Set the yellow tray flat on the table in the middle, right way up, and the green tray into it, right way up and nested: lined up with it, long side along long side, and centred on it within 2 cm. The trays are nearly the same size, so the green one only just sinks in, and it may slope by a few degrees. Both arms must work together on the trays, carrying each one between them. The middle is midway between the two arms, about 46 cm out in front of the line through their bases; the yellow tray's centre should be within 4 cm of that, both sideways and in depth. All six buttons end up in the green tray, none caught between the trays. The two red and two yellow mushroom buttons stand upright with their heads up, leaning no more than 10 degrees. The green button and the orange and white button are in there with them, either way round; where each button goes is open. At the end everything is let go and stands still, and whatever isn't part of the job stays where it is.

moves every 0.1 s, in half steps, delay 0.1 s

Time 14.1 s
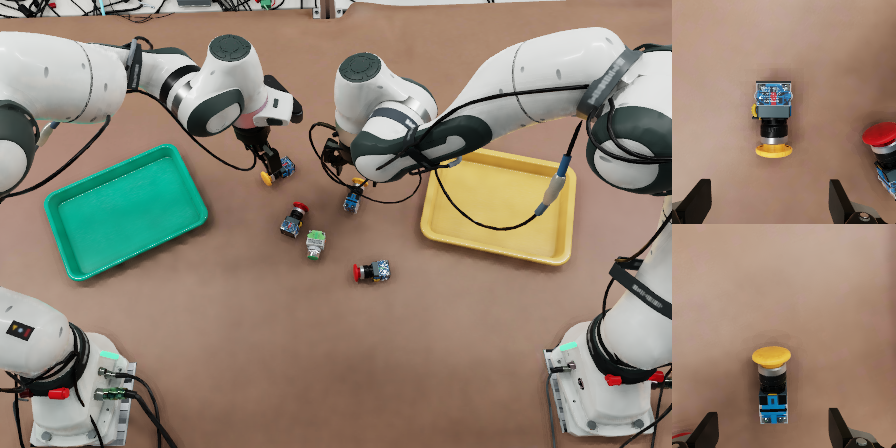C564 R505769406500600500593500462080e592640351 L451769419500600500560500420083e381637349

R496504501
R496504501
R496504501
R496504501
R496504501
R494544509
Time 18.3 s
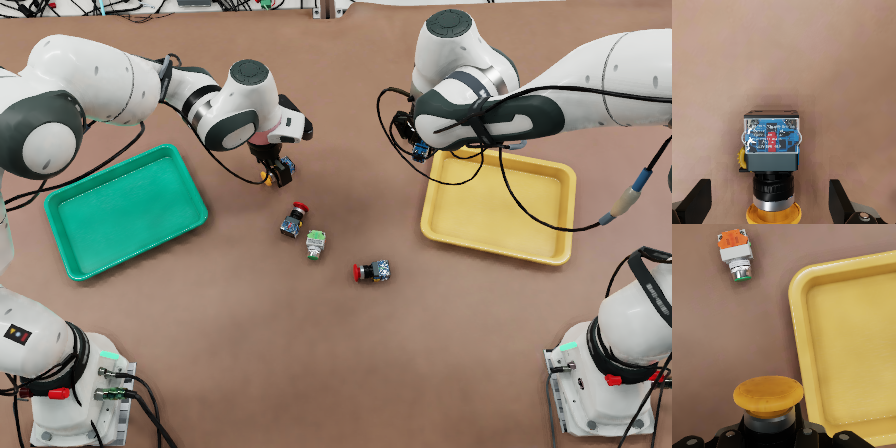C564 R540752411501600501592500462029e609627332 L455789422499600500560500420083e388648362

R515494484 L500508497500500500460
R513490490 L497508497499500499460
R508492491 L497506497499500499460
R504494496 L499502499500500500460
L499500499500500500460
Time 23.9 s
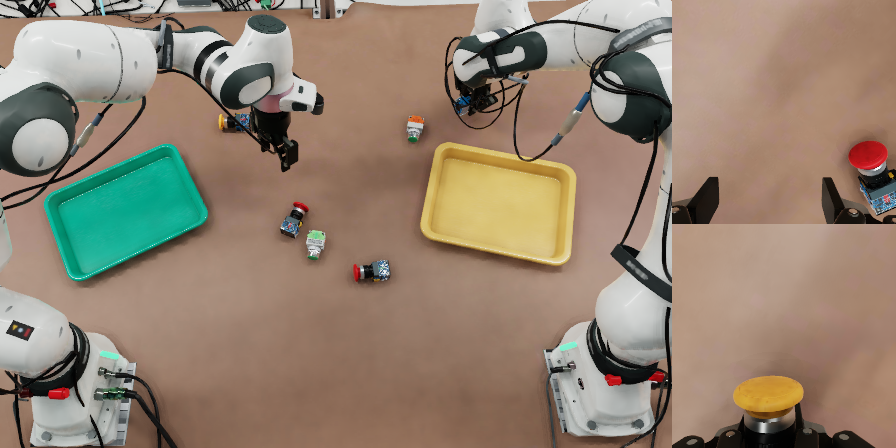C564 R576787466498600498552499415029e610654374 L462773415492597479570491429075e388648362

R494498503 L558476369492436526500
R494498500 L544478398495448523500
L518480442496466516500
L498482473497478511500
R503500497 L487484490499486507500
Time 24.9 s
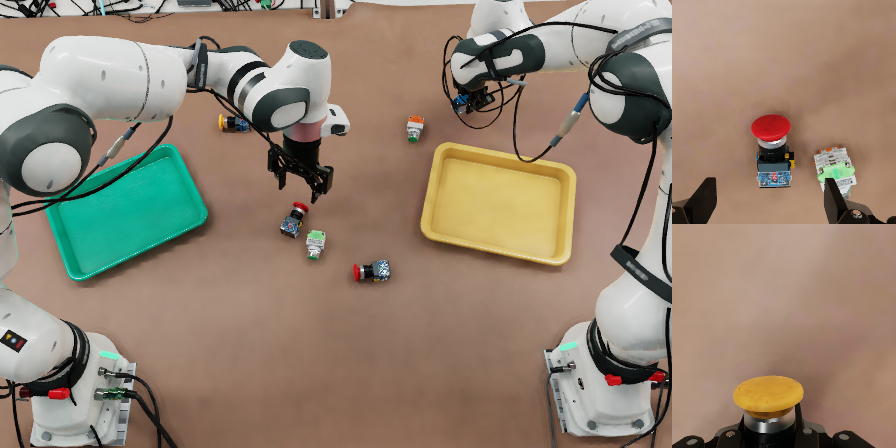C564 R575787466500600500552500414029e609654374 L472770396487595471589499455077e394647357

R503500497 L496494496
L496498499
L497504500
R503496500 L497506500
R503496500 L499506499
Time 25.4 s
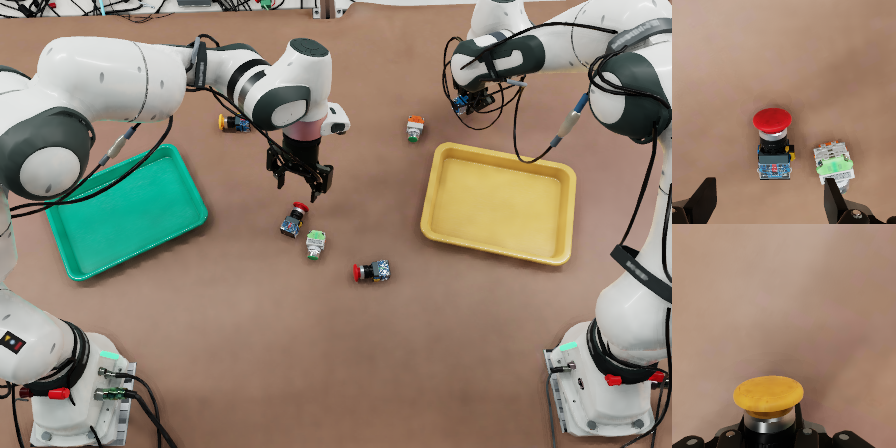C564 R575787466499600500552500414029e609654374 L471769396486595472589500455077e394646355

L499504499
L500504497
L500504497
L500504497
hold
hold
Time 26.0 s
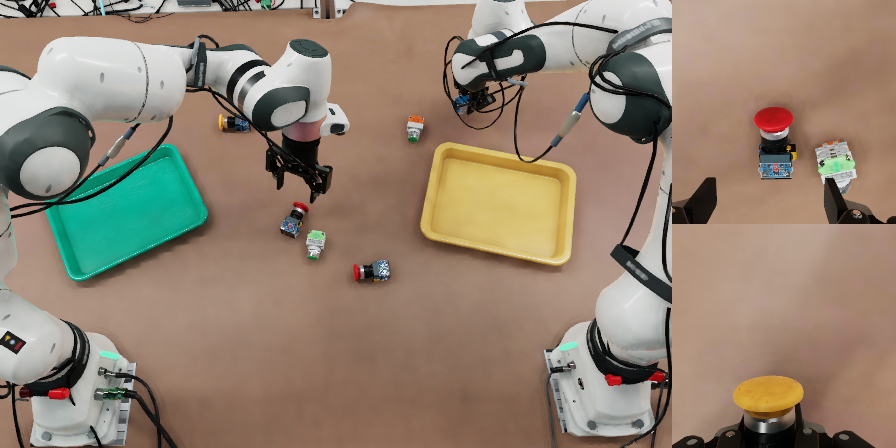C564 R575787467499600500551501414029e610653373 L471770396486595471589500455077e394647356

hold
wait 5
R499508499 L503540503501498499500
R500518500 L501580504501494499500
R500516500 L499606501501492499500
R497514503 L493618499501490501500
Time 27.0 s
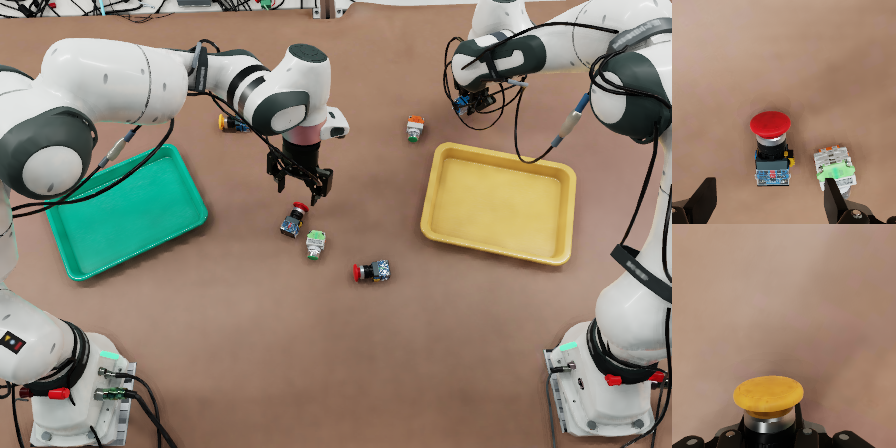C564 R576788465500600500552500414029e610653373 L471776395488595471590498456077e395648357

R497514506500500500533 L492598500501494501500
R497514509500500500533 L492570500
R497514509500500500533 L494540503506498503500
R497514509500500500524 L496518507507500504500
R497494509500500500511 L494506509507500504500
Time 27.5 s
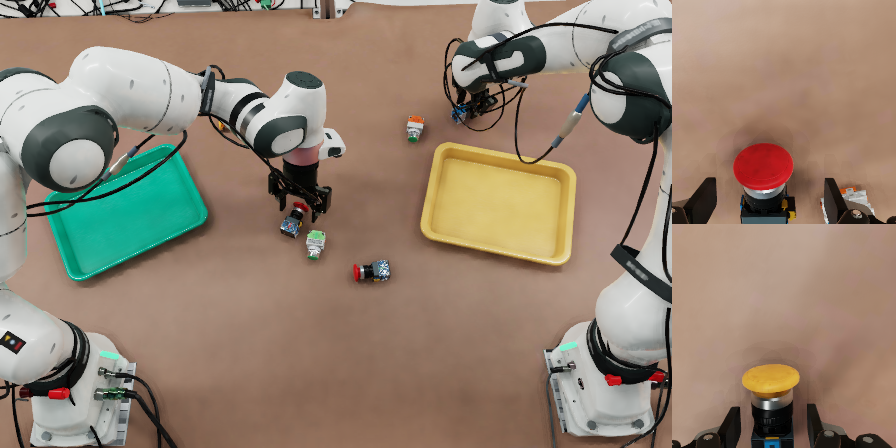C564 R576788465500600499552500414062e610653373 L471790393490594469591497459077e398654362

R497472509 L496504510507500504500
R501442504500498500500 L496504510507500504500
R506414497499496501500 L495504511507500504500
R538418456494482506500 L494504509507500504460
R570432414492470511500 L494506509507502504460
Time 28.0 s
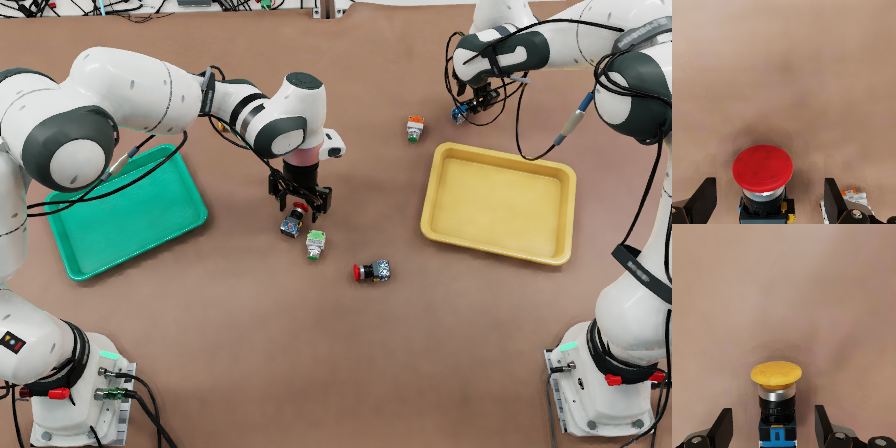C564 R578778465500600500555500417062e613648368 L470790394489595470591498460066e398654361

R599458376489460517496 L494504506504502504460
R617476351488456521500 L496504501503502503460
R619480346490454524494 L497502503501500501460
R615480347495454526500 L499500501500500500466
R610478350496454527495 L496474501500500500469
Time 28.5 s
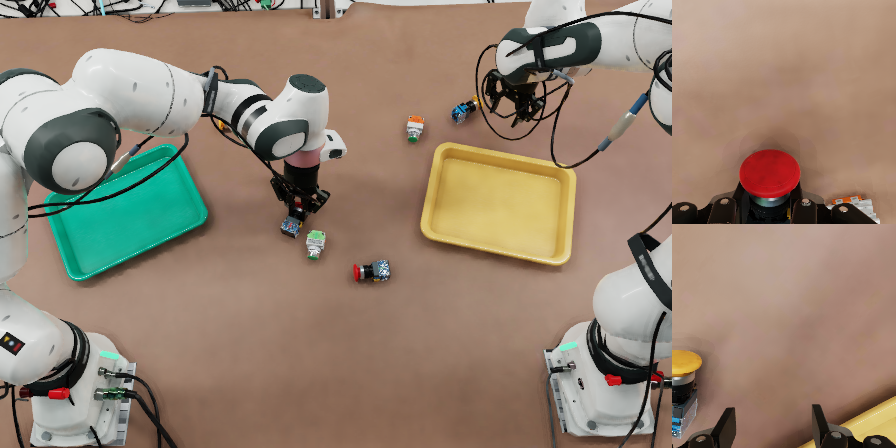C564 R600775440489599490577502436057e622636354 L470790394488595472591500459030e398653360

R605476354499454527500 L496450501500500500469
R603476357500454525495 L476424479500518500469
R600474357500456528500 L451402453501536499490
R597472363500456528500 L414410411500566500490
R597470369503458528500 L381424381499588501490
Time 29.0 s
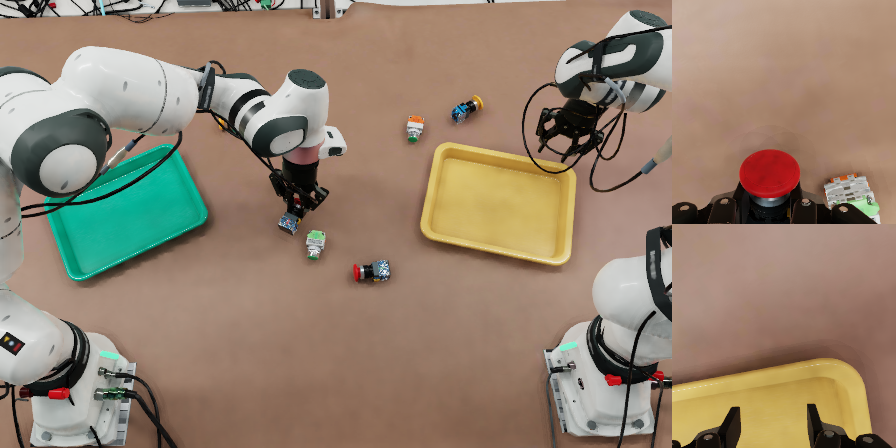C564 R620773416479596483591512459052e627629341 L468782392485596476585499447030e396648356

R576472396505466524500 L370460379497588503490
R555474420505474521500 L375490390496582504490
R525478457504486515500 L411520431499554501490
R501482484506492511500 L447540465497532500490
R490486502506498508500 L474544489497516497490
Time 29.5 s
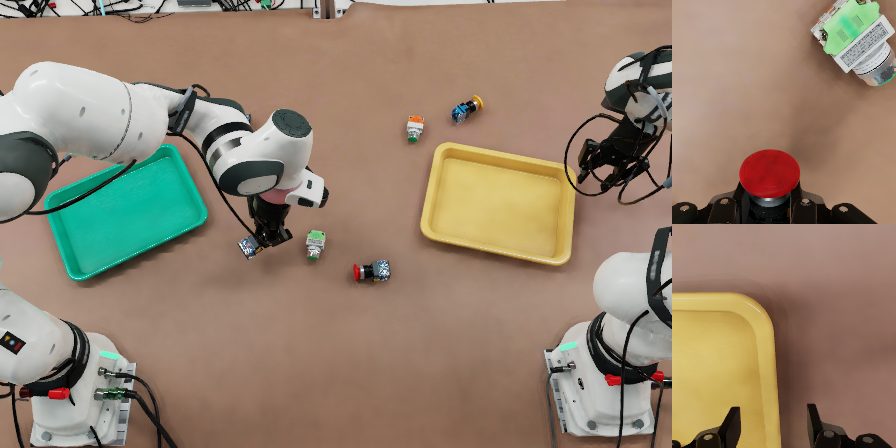C564 R633771400474594478595520475052e627625331 L451780373473595485555502417030e389637344

R486486509506500508500 L490542502494508497490
R487486510504500507500 L499530507494506497490
R487486510504500507500 L500520508494504497490
R490488510503500506500 L502510507496504499490
R493490507 L504504507497504497490
